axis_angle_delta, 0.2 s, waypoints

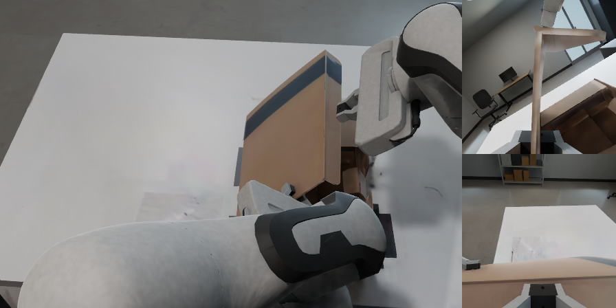R 747 -113 337, 10 72 -68, 99 -9 5, 0. L 641 -43 251, 97 16 -19, 3 -83 -55, 5. Camera 134 -5 926, 65 8 -76, 11 -99 -1

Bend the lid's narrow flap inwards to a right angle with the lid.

right position: -0.6 0.4 0.7; rotation: -0.68 0.74 0.01 2.0; gripper: 0.2
left position: 0.3 -1.6 -1.1; rotation: 1.00 0.03 0.02 7.1; gripper: 0.2
